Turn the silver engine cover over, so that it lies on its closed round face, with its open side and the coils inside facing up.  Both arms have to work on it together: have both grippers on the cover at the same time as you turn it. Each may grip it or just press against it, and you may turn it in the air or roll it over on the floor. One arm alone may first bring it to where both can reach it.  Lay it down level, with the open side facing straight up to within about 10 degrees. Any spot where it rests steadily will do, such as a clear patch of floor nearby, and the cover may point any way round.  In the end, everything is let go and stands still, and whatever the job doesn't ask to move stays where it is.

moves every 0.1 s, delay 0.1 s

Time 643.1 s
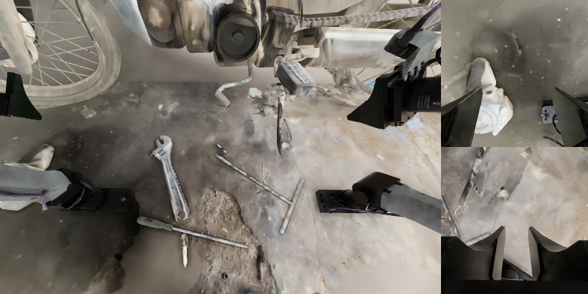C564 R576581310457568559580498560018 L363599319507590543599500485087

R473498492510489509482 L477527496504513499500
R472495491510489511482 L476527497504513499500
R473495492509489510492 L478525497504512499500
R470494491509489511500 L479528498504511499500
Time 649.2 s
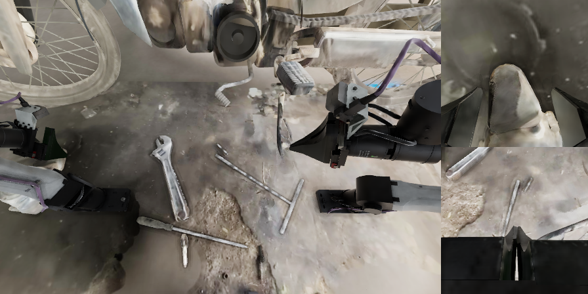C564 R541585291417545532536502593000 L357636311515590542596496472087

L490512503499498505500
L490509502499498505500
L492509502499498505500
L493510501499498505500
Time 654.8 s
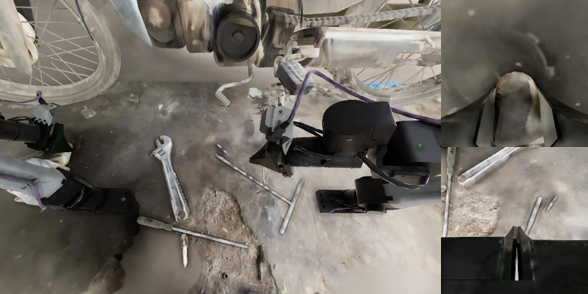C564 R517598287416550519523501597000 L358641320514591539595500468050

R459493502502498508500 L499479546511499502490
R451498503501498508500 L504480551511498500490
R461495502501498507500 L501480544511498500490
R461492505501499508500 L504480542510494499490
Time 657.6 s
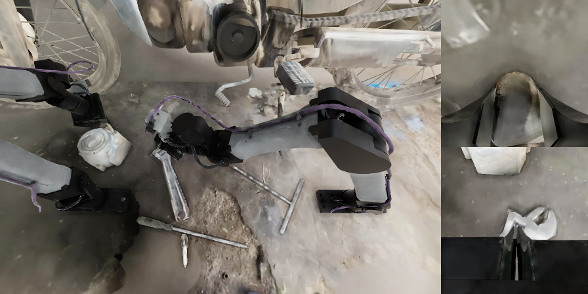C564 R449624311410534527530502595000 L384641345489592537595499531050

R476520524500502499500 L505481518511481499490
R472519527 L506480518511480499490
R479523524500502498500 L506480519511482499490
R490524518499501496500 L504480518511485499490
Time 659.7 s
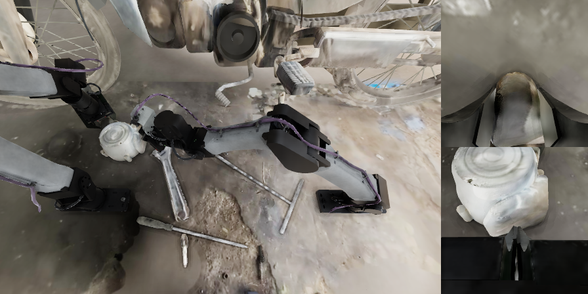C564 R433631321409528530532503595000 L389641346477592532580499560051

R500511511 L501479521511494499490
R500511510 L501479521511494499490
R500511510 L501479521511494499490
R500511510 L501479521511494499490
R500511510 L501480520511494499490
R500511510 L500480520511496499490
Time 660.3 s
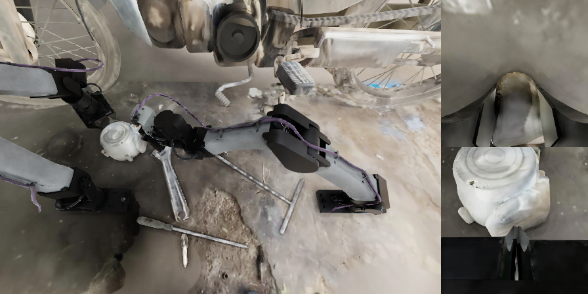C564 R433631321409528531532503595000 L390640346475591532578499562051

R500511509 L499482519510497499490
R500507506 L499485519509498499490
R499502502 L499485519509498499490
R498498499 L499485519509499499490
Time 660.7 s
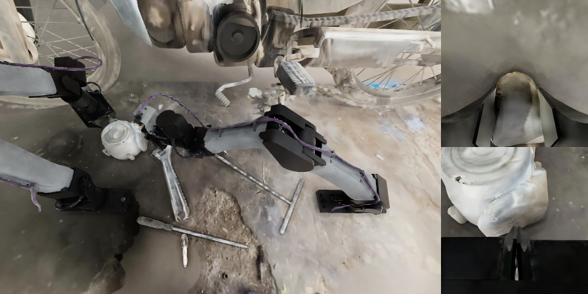C564 R433634324410529532534503594000 L390639346475591533577498564051

R498498498 L499486519509499499490
R499499498 L499486519509499499490
R499499498 L499486519509499499490
R499499498 L499485519509499499490
R499499498 L499486518509499499490
R499499498 L499486518508499499490
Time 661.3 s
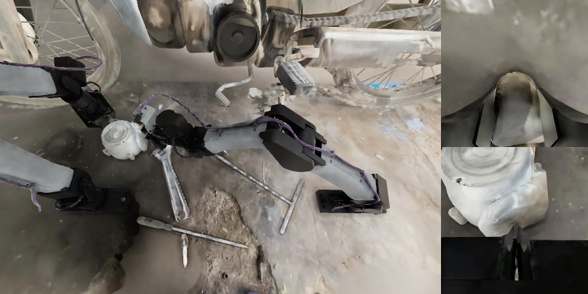C564 R433634324410529532534503594000 L390639347475591533577498564051

R499499498 L499487518508499499490
L499487517508499500490
L499488517508500500490
L499488517508500500490
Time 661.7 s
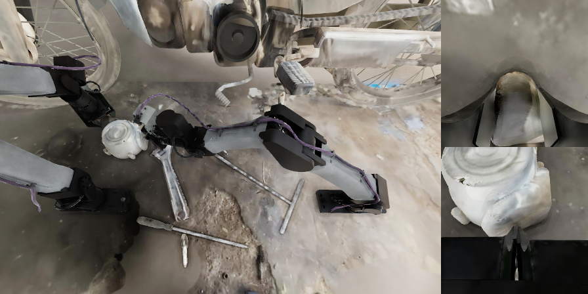C564 R433634324409529531533502594000 L390639347475591533576498565051

L499488516508500500490
L499494511503498500490
L499500506499497501490
L499500506499497501490
L499505503499498501504
L498510499
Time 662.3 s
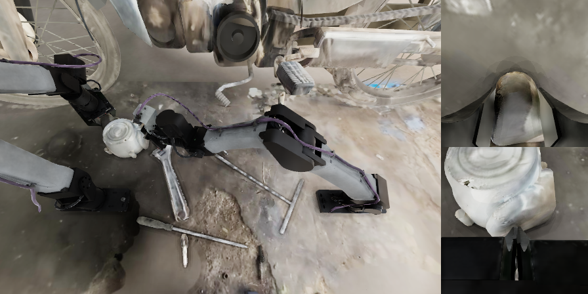C564 R433633324409528531533502594000 L390638348474591533575498566051

R498500502 L496510499499496501514
R497499504500500501500 L496510498498494501513
R495501504500500502500 L494511497496493502509
R496506504 L492512494493493504500
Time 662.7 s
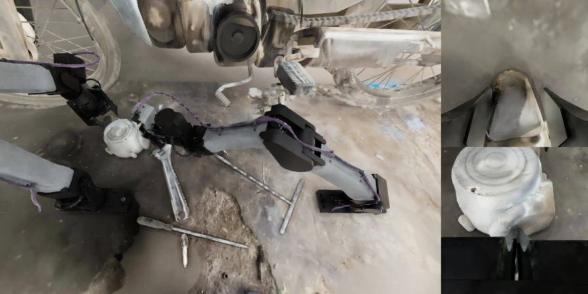C564 R431631325409526531533502594000 L390637350473590534569493572063

R497508505500501500500 L492514492492496504500
R497507506500501501500 L493515491492499504500
R497504508 L494516490493502504500
R497503509500502501500 L495518490492503504500
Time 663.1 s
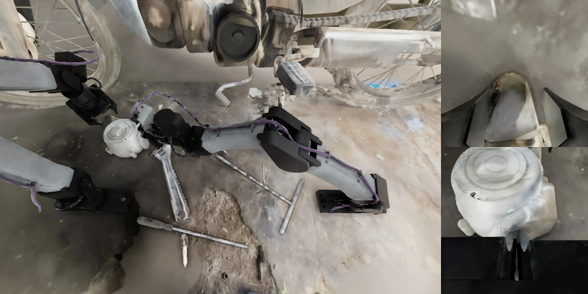C564 R429632325408524531533502594000 L390637350471590533565494575063

R499503508 L495518490492504504500
R501505506 L495517490492504504500
R502507504 L495516490493504504460
R502507504 L495515490493504504460
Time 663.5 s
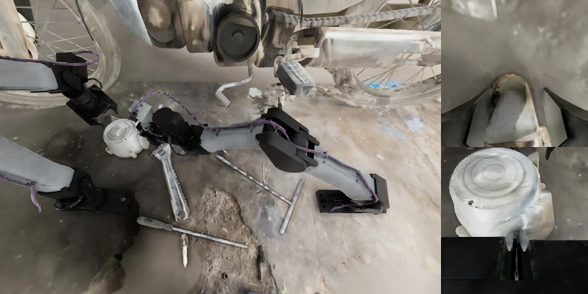C564 R429631326408523532533502594000 L389638350470590532565495576052

R502507504 L497516490493505503460
R502507504 L497515490493505502460
R502507504 L497515490493505502460
R502508503 L497515490493505502490
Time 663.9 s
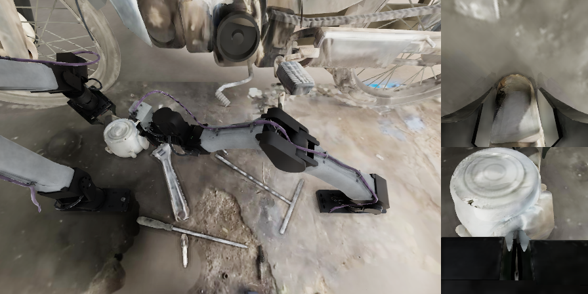C564 R429631326408523532533502594000 L389638350470590532565495576052

R502507503 L498515490493505502490
R502507502 L498515490493505502490
R502504501 L498515490493505502490
R502503501 L497515490493505502490
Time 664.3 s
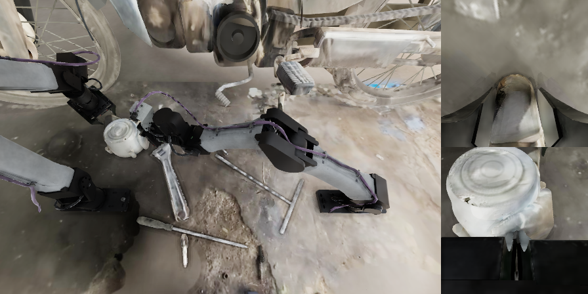C564 R429632327408524532533502594000 L389638350470590532565495576052

R502503501 L498515490493505502490
R502503501 L498515490493505502490
R502503501 L498515491493505502490
R502503501 L498515491493505502490
R502503501 L498515491493505502490
R502503501 L498515491493505502490
R502503501 L498515490493505502490
R502503501 L498515491493505502490
R502503501 L498515491493505502490
R501503500 L498515491493505502490
R501503500 L498515491493505502490
R501503499 L498515490493505502490
R501503499 L498515491493505502490
R501503499 L498515491493505502490
R501503499 L498515491493505502490
R501502499 L498515491493505502490
R501502499 L498515490493505502490
R501502500 L498515491493505502490
R501502500 L498515491493505502490
R501502500 L498515491493505502490
R501502499 L499514492493505502514
R501502500 L501513493493505502510
R501502500 L501515493493505502510
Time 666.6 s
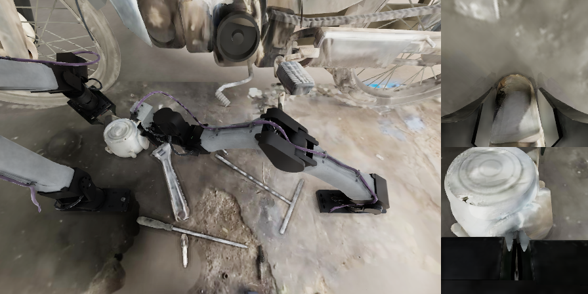C564 R429632327408524532533502594000 L390640350470590530565496576062

L500511492494504502500
L498507493496503502500
L497507492496503502500
L498507491495503502500
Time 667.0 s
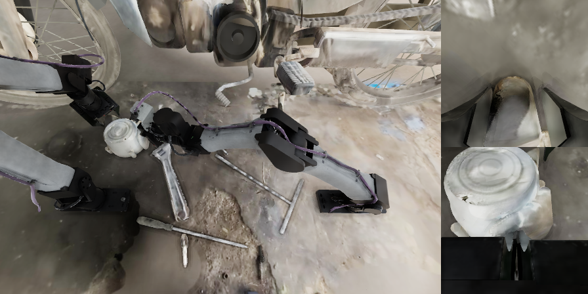C564 R429632327408524532533502594000 L390640351470590531566496575062

L498507490494503502500
L498508489494503502500
L498507489494503502500
L498507489494503502500
L498507489494503502500
L498507489494503502500
L498507489494503502500
L498507490494503502500
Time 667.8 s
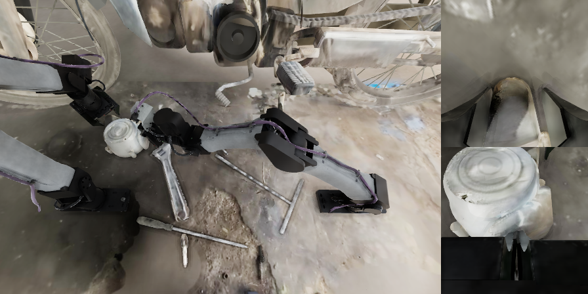C564 R429633327408524532534502594000 L390640351470590531566496575062

L498506490495503502500
L498505491496502502500
L498505491496501502500
L497505491496501501500
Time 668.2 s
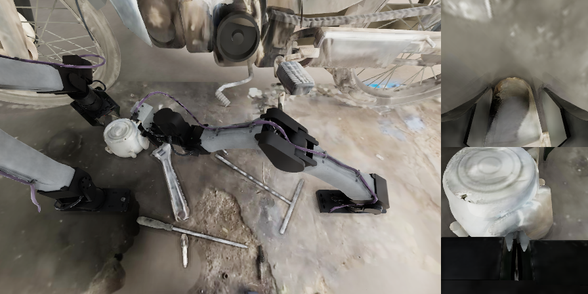C564 R429633327409524532534502594000 L390641351470590531568497574062

L497505491496500501500
L498505491496500501500
L498505491496500501500
L497505491496500501500
L497505491496500501500
L498505491496500501500
L498505491496500501500
L498505491496500501500
L498505491496500501500
L497505491496500501500
L498505491496500501500
L498505491496500501500
L498505491496500501460
L498505491496500501460
L499504493497500500460
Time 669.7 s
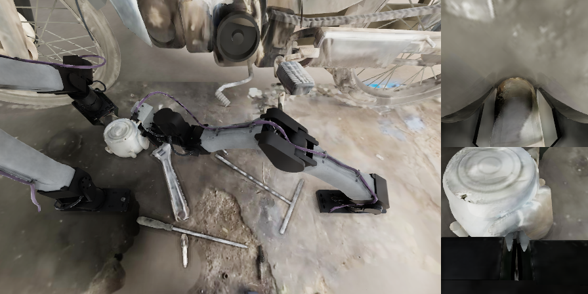C564 R429633327409524532534502594000 L390641350469590530568499574051

L499504493497500500460
L499504493497500500460
L499504493
L499504493
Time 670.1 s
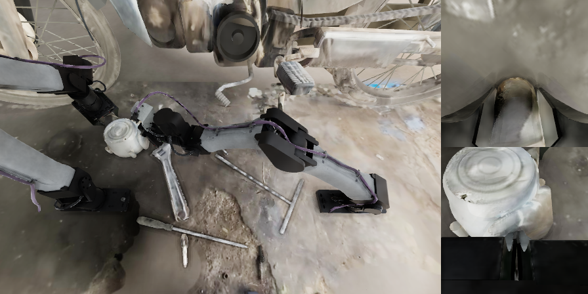C564 R429633327409525532534502594000 L390641350469590530568499574051

L499504493
L500504494
L500504494
L500503495
L499503495
L499504495
R500498499 L500492502501501501490
R501497499 L501481509503501503490
R499494499 L501467514507501505490
R496488500501499502500 L501453520511502507490
R495485500 L501450521512502507490
R494480500501499503500 L502440526515502507490
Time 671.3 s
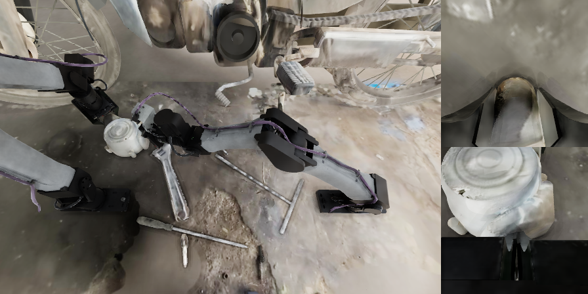C564 R430634327409526532534502594000 L390637351466589531569501572051

R493476499501499503500 L503433531518503508490
R493474499502499504500 L502434531519503507490
R490469499502500505500 L504428534521505507490
R489464500502501506500 L506423537523506507490
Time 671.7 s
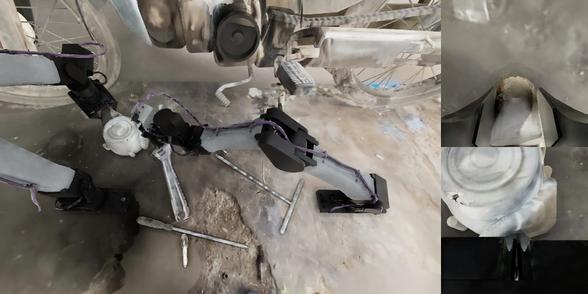C564 R430634327409527532534502594000 L393629352464586535573503568051

R489465500502501506500 L504431535521505506490
R490466501502500506500 L503434534521503505490
R487467503503501507500 L501430531522503505490
R485465505503502508500 L502420531524505506490
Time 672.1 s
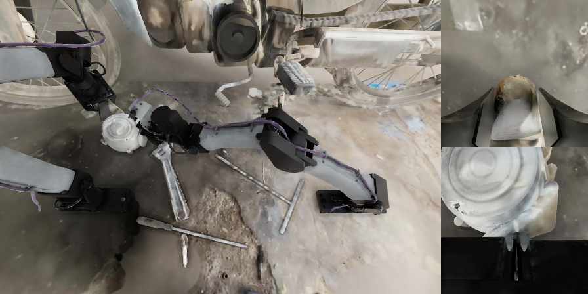C564 R429632328410527534536502593000 L394623355463584540576503564051

R485467505503502509500 L501424530524504505490
R487474503503501508500 L501431527523503504490
R485480503502502508500 L502431524523503504490
R482483505502503509500 L503423522525504505490
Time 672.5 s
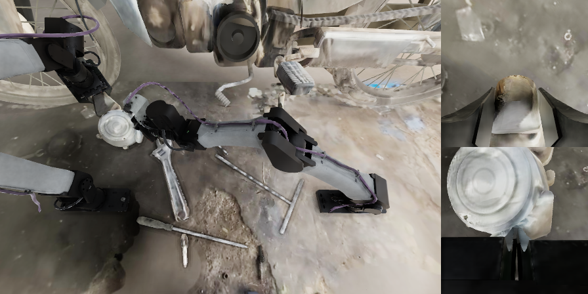C564 R426626330410523537538502592000 L394613357460579547579503561051

R484484504502502509500 L503426522524504504490
R486484502498502508500 L508428512522505502490
R486483500495502508500 L509432504519505500490
R489483497494501508500 L513441492513505498490
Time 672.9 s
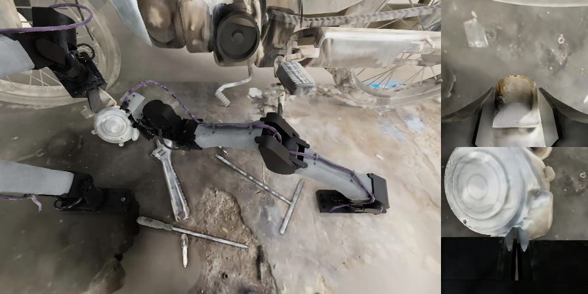C564 R423625332410520539541504591000 L394606356460575552581504558051

R493486494494499508500 L519451482508504496490
R497490492495498506500 L520460483507504495490
R498489490495498506500 L520469477503502494490
R497482489495497507500 L519477470500501493490
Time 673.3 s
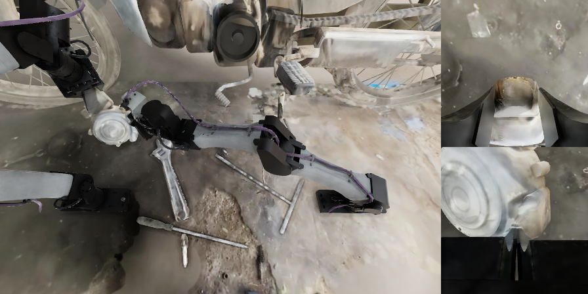C564 R423629332411523540543511590000 L399601349463577552584504554051

R496470490497497509500 L518481470499500493490
R494459488497496511500 L519485464497500493490
R493453486497495512500 L520491457494500493490
R492449486497494513500 L519494458493499493490
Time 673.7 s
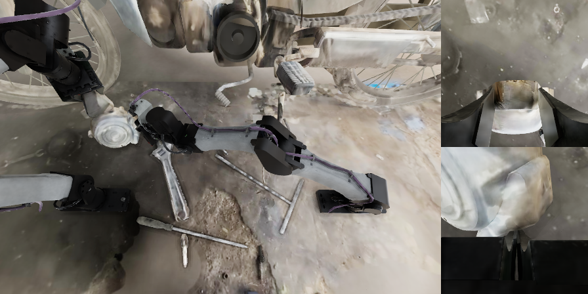C564 R425635330412528538544515589000 L403599342466579551585504552051

R493451482496494512500 L520497453492499492490
R494455478494493511500 L521500449490498492490
R495459478495493510500 L519502450490498493490
R495460476495492510500 L521504448490497492490
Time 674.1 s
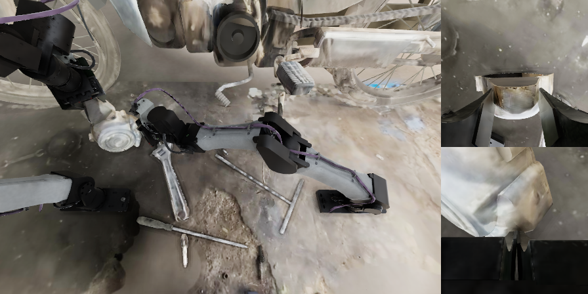C564 R427634327411529535542522588000 L410598332470583547587503550051

R495460474495491511500 L521505447490496491490
R494459475496491511500 L518505452491495492490
R494458474498490511500 L519506453492495491490
R494458473499489511500 L520507454494494490490
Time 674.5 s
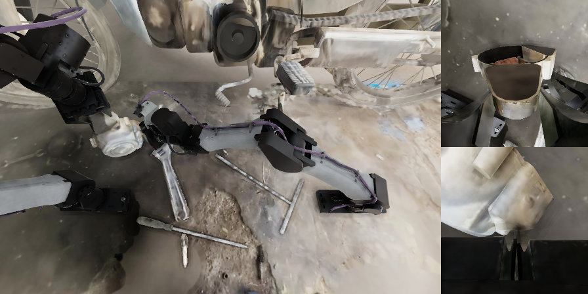C564 R429636324410531530538528588000 L417600321474588540587504549051

R494458475501489511500 L517505459496494490490
R494455474501488511500 L519504456494493488490
R495452473502488511500 L524504454492493486490
R494451476502489511500 L521502461492494487490
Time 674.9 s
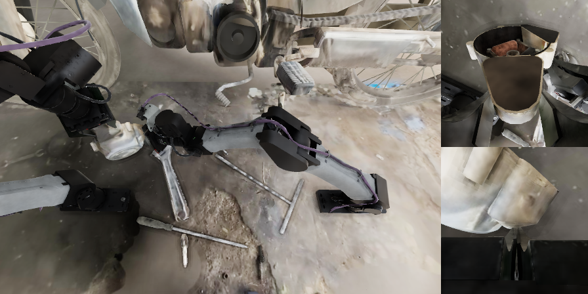C564 R431636320408531523533530590000 L422601312477589539587502548051

R494450476503489511500 L523505458490493485490
R495451475503488511500 L527508455488492483490
R495456477503489510500 L526507458488493483490
R495458477503488510500 L528513457487492484490
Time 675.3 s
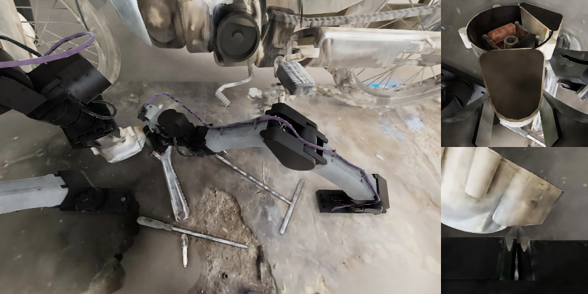C564 R433634316406530517526532591000 L427603303482592534587499549051

R496459477503488510500 L529517457487491485490
R496460478503489509500 L526516462488492487490
R496459479504489510500 L525520464488491489490
R497458478504488510500 L524524466489490491490
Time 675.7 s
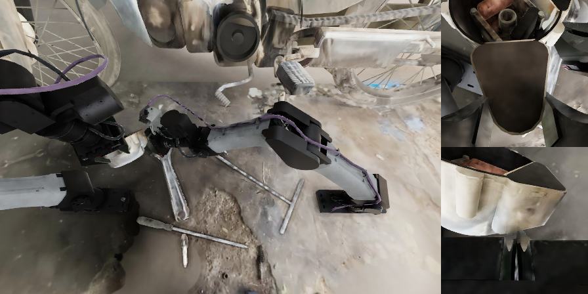C564 R435634312405530511521534592000 L434608293488596526587497550051

R496459480504489510500 L521521471490491492490
R497461480504488510500 L521524473490490493490
R497462480505488510500 L521527475490490494490
R497464482505489509500 L517524479492492495490
